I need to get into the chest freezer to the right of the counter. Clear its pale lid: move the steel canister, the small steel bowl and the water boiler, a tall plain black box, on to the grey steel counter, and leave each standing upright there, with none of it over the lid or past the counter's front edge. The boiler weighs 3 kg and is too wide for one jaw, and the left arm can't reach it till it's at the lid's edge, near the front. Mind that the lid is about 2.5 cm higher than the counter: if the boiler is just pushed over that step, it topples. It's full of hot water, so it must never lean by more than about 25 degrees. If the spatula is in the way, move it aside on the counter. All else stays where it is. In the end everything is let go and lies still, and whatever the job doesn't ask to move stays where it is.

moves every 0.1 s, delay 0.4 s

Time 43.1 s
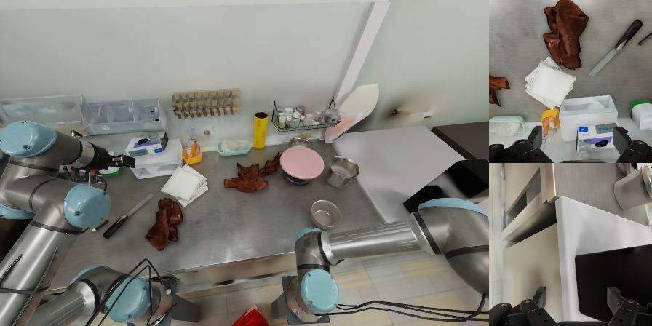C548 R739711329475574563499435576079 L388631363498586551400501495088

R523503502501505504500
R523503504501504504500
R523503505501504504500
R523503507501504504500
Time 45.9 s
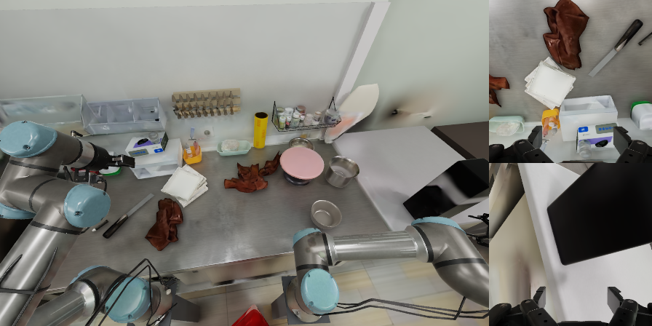C548 R764716342475568569518433572079 L388631363498586551400501495088

R501500505
R501500505
R501500505
R501500505
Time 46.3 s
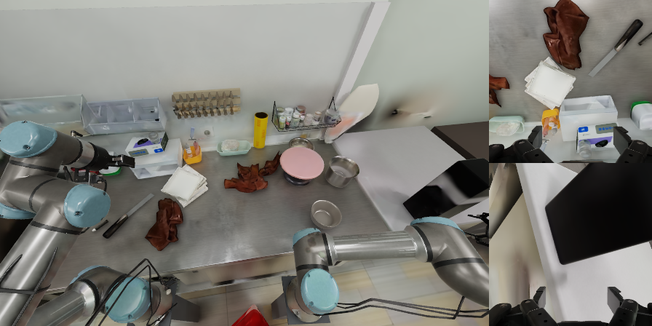C548 R765716343475568569519433572079 L388631363498586551400501495088

R501501505
R501501504
R501501504
R500500503
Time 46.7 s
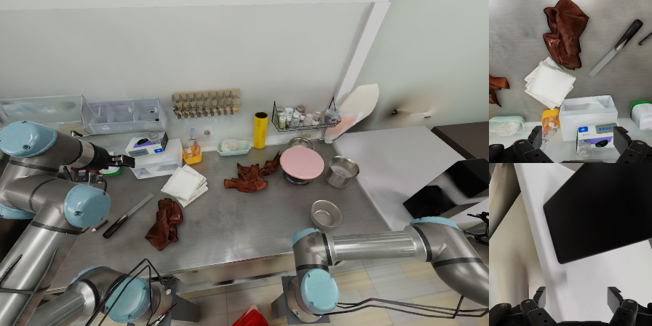C548 R765716344475568569519433572079 L388631363498586551400501495088

R500500502
hold
hold
hold
